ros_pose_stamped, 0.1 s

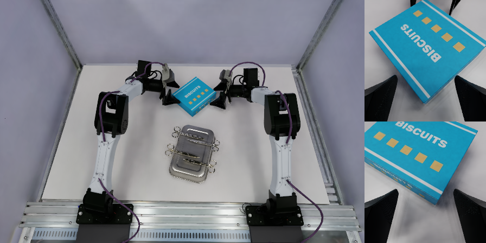R 535 -118 37, 24 92 -31, 97 -25 3, 83. L 537 53 54, 8 -95 -29, -100 -7 -6, 83. Camera -180 18 965, 52 1 -85, 1 -100 -1
right_pose: {position: {x: 0.5354, y: -0.1184, z: 0.0370}, orientation: {x: -0.634, y: -0.502, z: -0.471, w: 0.353}}
right_gripper: {position: 0.0829}
left_pose: {position: {x: 0.5370, y: 0.0525, z: 0.0537}, orientation: {x: 0.575, y: -0.562, z: 0.450, w: 0.389}}
left_gripper: {position: 0.0832}

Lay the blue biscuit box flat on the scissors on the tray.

right_pose: {position: {x: 0.5398, y: -0.0916, z: 0.0245}, orientation: {x: -0.633, y: -0.500, z: -0.466, w: 0.363}}
right_gripper: {position: 0.0838}
left_pose: {position: {x: 0.5262, y: 0.0403, z: 0.0299}, orientation: {x: 0.577, y: -0.564, z: 0.421, w: 0.415}}
left_gripper: {position: 0.0838}
